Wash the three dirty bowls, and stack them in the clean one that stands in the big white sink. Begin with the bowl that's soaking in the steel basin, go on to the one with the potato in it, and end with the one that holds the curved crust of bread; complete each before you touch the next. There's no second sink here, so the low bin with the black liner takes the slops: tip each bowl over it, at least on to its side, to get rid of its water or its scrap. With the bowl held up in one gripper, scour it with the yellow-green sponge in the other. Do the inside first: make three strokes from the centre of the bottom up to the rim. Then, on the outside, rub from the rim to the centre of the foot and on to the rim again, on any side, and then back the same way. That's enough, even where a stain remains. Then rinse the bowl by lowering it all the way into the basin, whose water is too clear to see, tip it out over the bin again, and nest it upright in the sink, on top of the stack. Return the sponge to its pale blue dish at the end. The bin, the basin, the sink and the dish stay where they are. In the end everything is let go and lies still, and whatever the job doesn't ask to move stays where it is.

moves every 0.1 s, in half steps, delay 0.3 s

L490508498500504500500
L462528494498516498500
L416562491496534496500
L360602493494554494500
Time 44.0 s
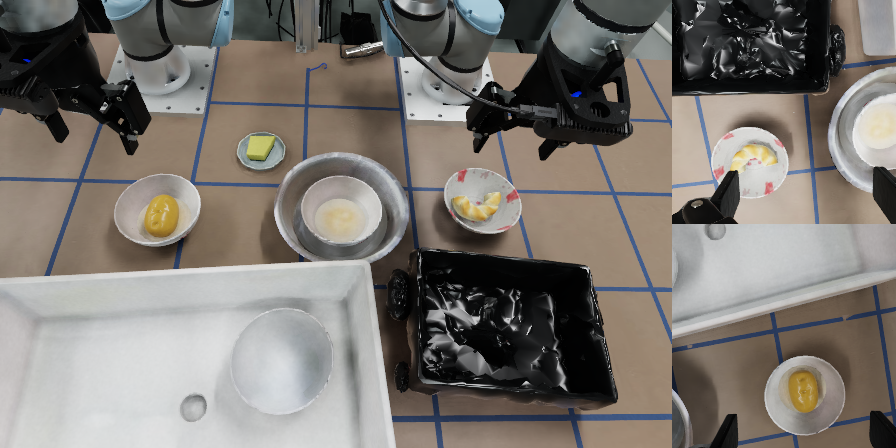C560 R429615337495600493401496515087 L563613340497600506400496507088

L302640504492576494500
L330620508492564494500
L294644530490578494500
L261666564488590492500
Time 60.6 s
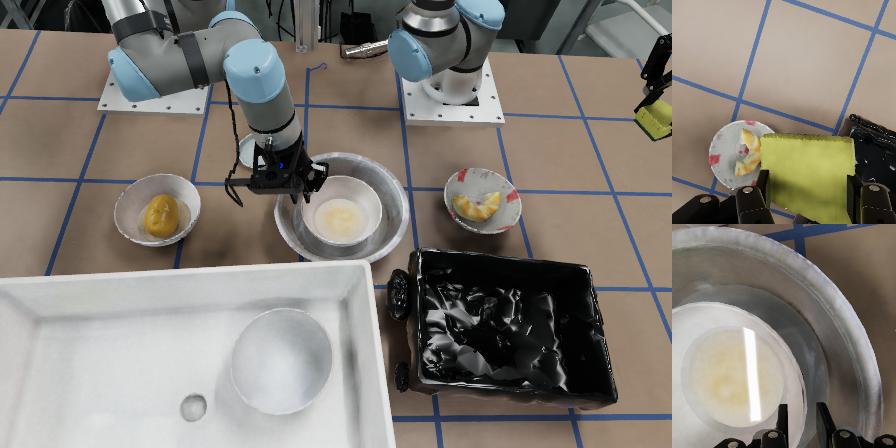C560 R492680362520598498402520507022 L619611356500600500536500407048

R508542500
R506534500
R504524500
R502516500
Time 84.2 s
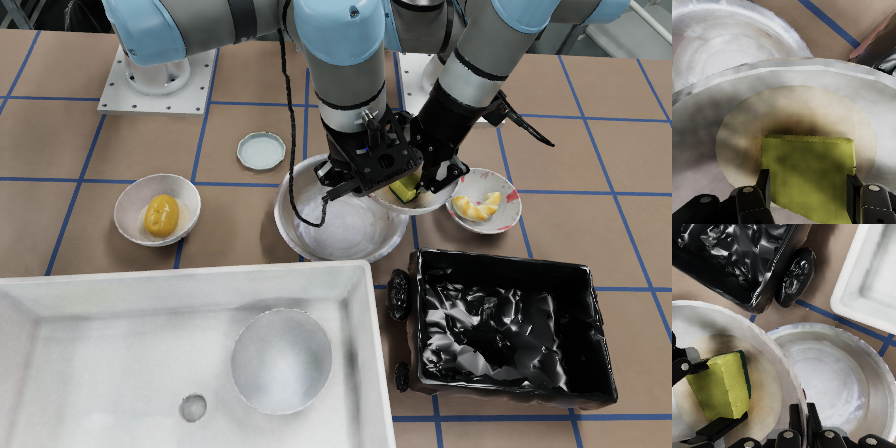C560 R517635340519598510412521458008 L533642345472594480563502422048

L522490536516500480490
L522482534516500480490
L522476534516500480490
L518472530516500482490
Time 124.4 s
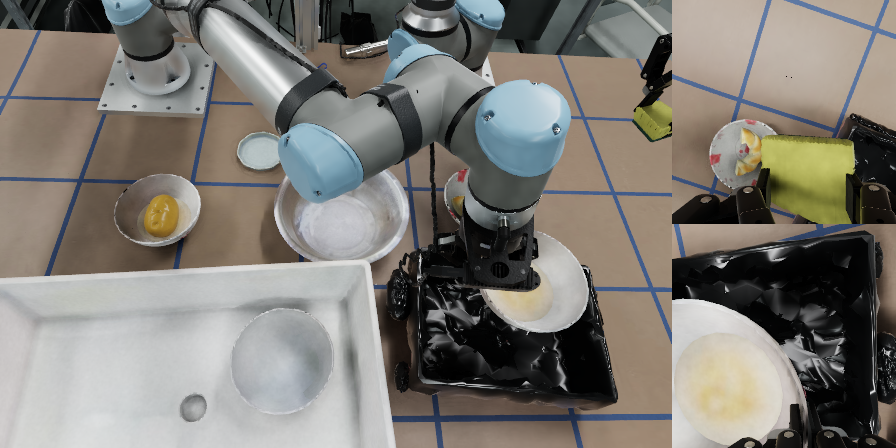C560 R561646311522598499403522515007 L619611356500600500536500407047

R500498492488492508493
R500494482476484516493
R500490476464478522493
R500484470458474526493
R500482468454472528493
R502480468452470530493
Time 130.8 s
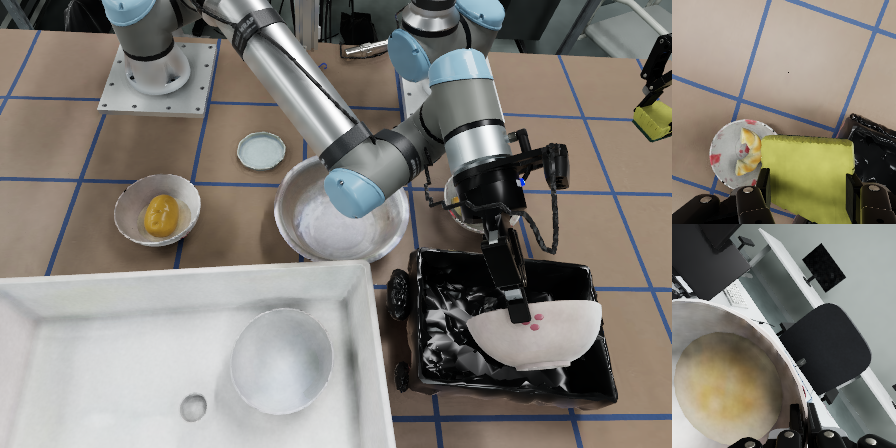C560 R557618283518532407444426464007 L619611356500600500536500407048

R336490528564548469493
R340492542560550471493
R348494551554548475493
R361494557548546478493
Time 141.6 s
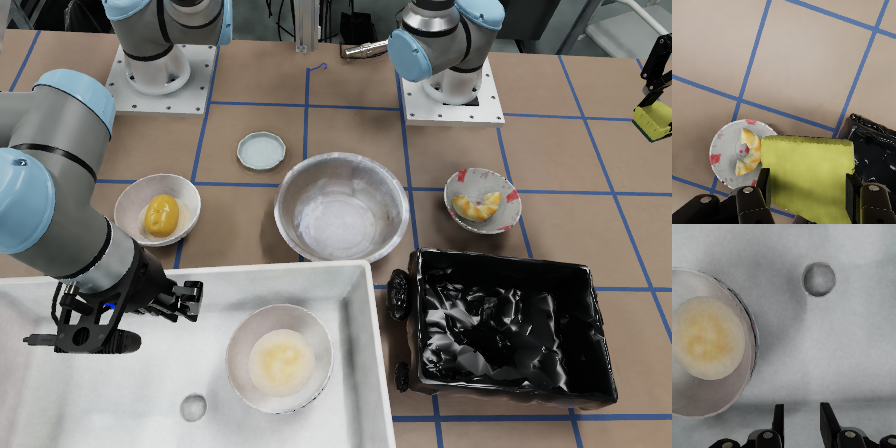C560 R451654297524597500403524506028 L619611356500600500536500407047

R406488659
R437496613
R465502568
R482504536
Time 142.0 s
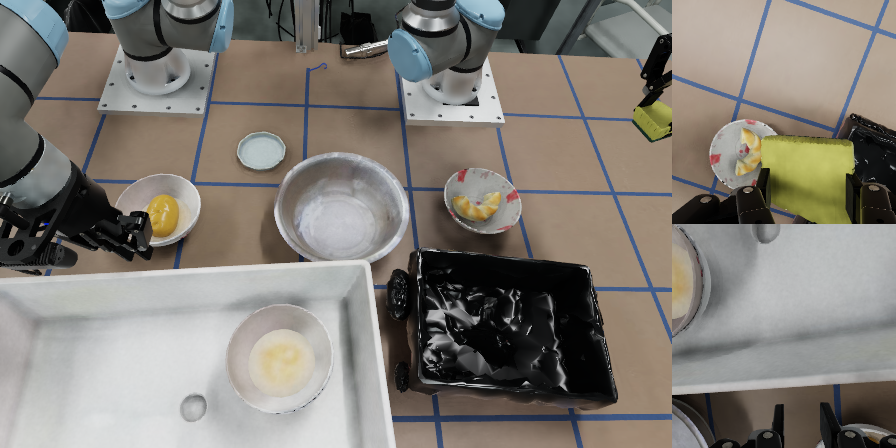C560 R433648318526596500404526506028 L619611356500600500536500407047

R492504518
R496504508
R498502504
hold
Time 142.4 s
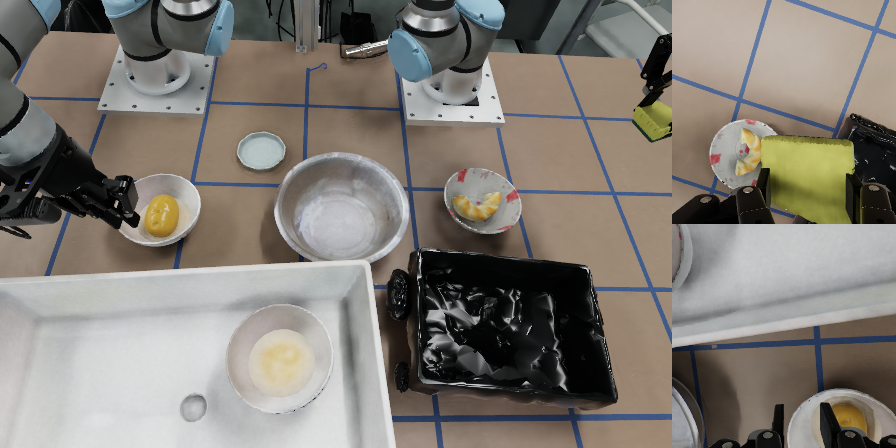C560 R428648329527596499404527506028 L619611356500600500536500407047

hold
hold
R484514510
R444548539
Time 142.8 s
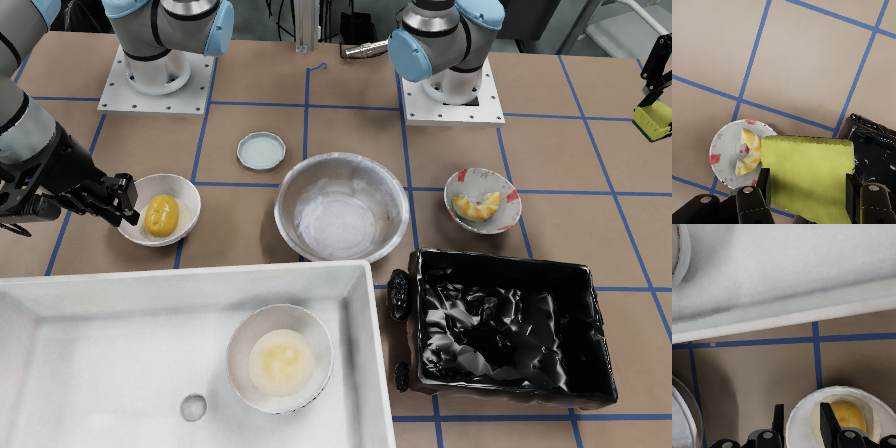C560 R427648329527596499404528506028 L619611356500600500536500407047

R395594579500500496500
R357636625
R379618611
R381630637498502494500
R399626641498502494500
R421610627
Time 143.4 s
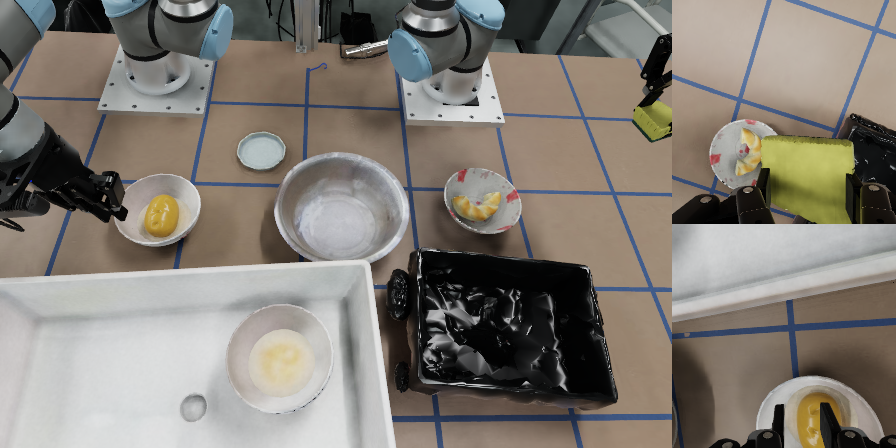C560 R417657337528596499404528506028 L619611356500600500536500407047

R447580595
R471550560
R484526532
R492512516
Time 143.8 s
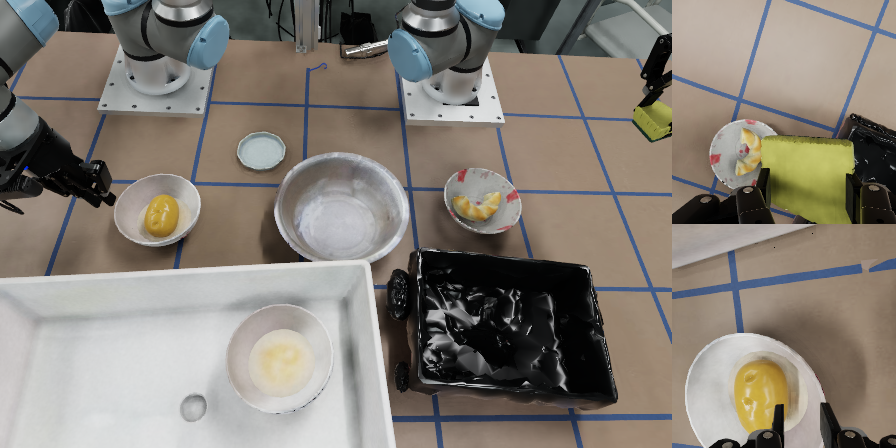C560 R404672353530595498405530507028 L619611356500600500536500407047

R496504506
hold
R502498496
R502496494
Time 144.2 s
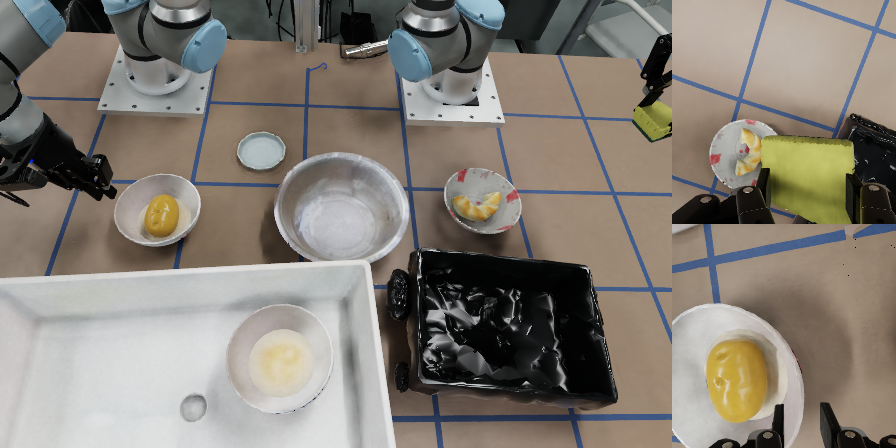C560 R401677359531595498405531507028 L619611356500600500536500407047

R502496494
R502496494
R502496494
R502496494
R502496494
R502498496
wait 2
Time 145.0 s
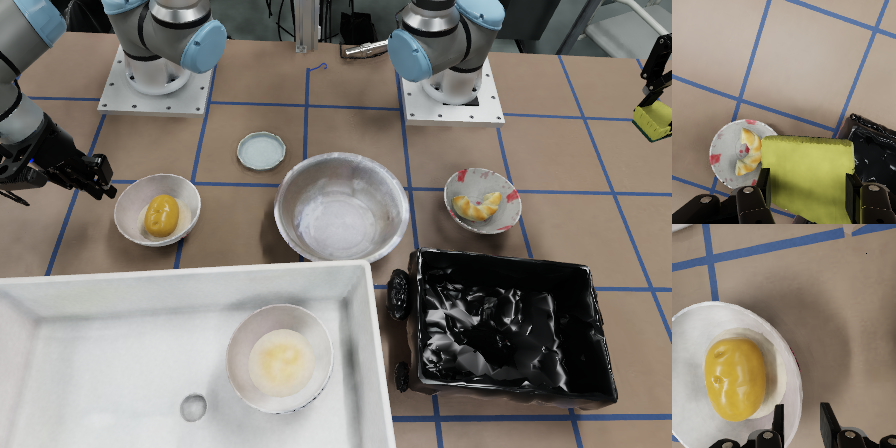C560 R401677359531595498405531507028 L619611356500600500536500407047

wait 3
R502512502
R506524502
R506526502
R510534502
R512538502
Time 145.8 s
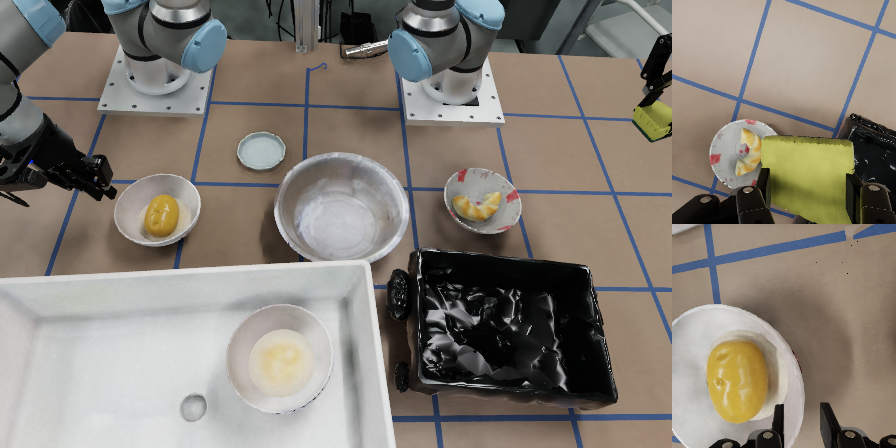C560 R401677359531595498405531507028 L619611356500600500536500407047

R514542502
R514544500
R516546500
R514540500
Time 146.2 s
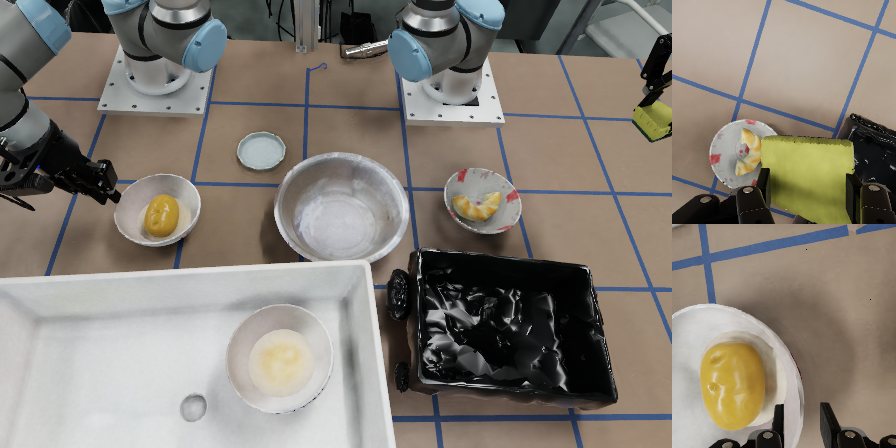C560 R402682359531595498405531507028 L619611356500600500536500407047

R512534500
R508524500
R506516502
R504508502498500500472
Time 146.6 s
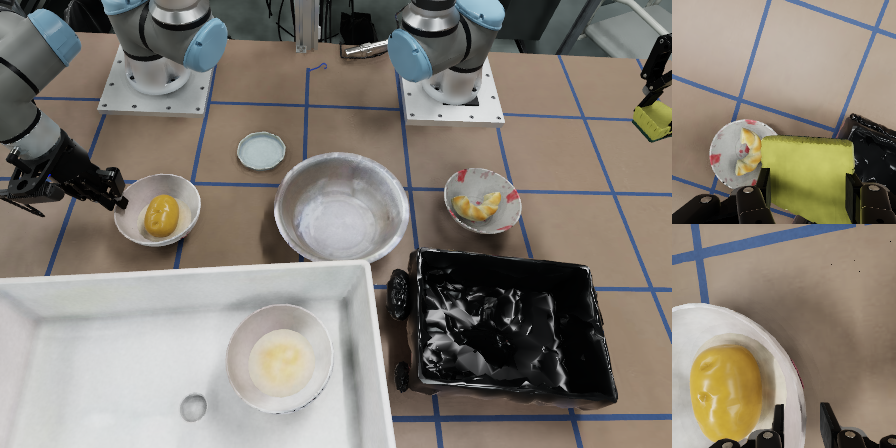C560 R403686359531595498405531507028 L619611356500600500536500407047

R502504502498500500472
R502502502498500500472
hold
R500500500500500500487
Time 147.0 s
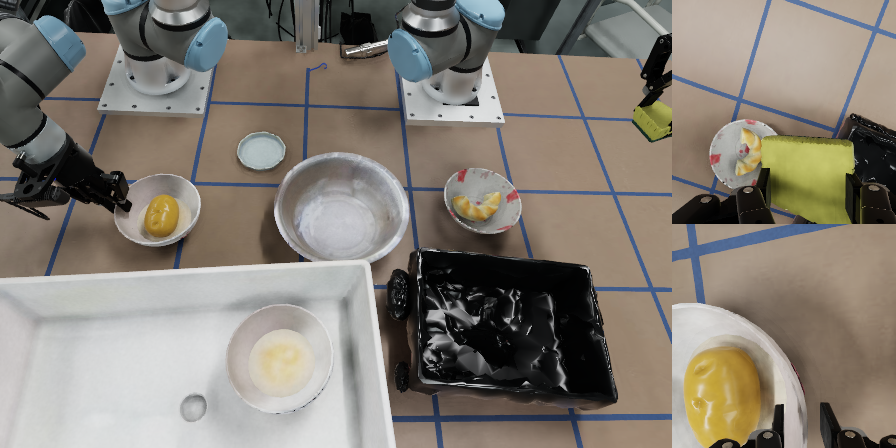C560 R404688359531595498405531507028 L619611356500600500536500407047

R500500500500500500494
R500500500500500500494
R500500500500500500494
hold
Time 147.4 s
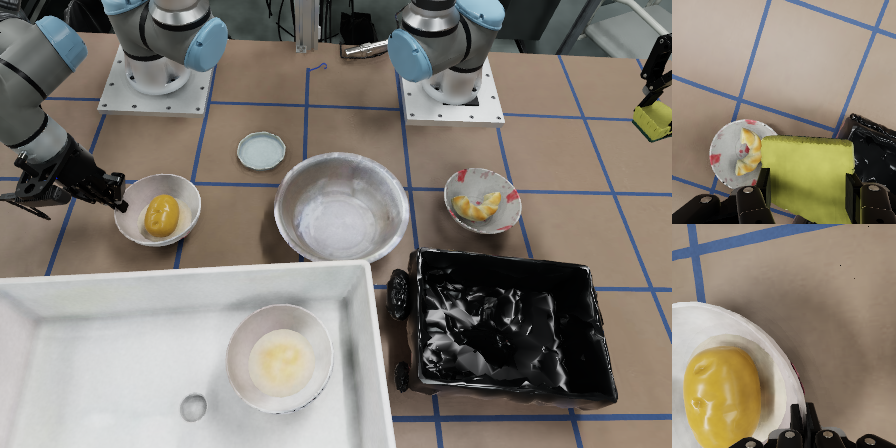C560 R404688359531595497405531507006 L619611356500600500536500407047

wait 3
R500496500
R500490500
R500478500
R500466498
R500458498
R500452498
R500450498
R500454498
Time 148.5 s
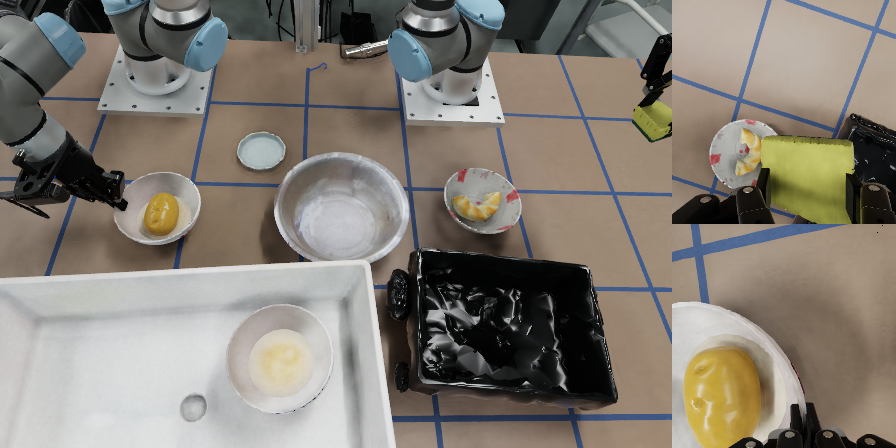C560 R404687359531595498405531507006 L619611356500600500536500407047

R500452498
R500452500
R500450500
R500448500
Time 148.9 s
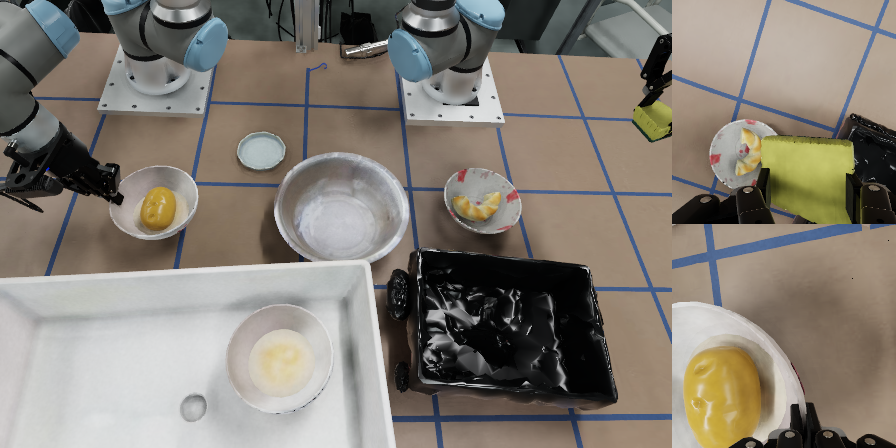C560 R404681359531595498405531507006 L619611356500600500536500407047

R498448498
R498452498
R498452498
R498452498
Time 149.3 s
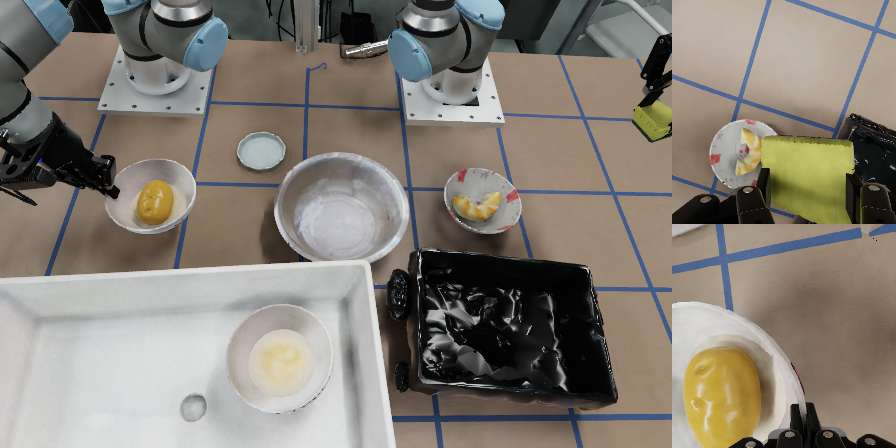C560 R404676359531595498405531507006 L619611356500600500536500407047

R498450498
R500450498
R500448500
R500452500
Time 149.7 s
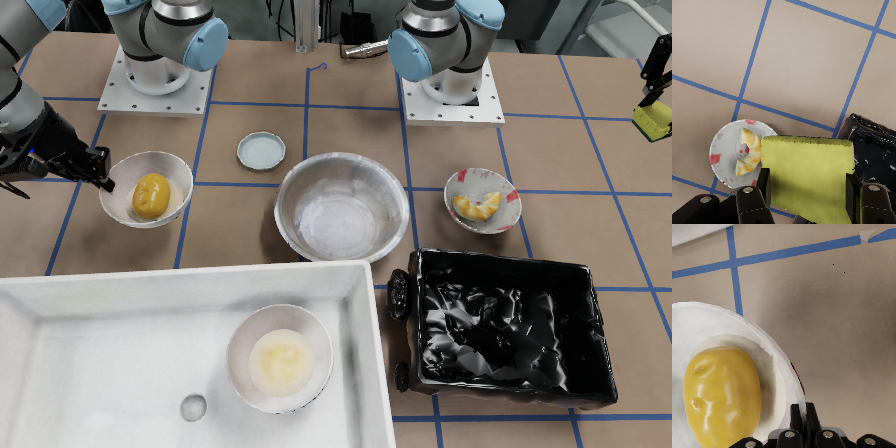C560 R404670359531595498405531507006 L619611356500600500536500407047

R500452500
R498452500
R498450498
R498450498
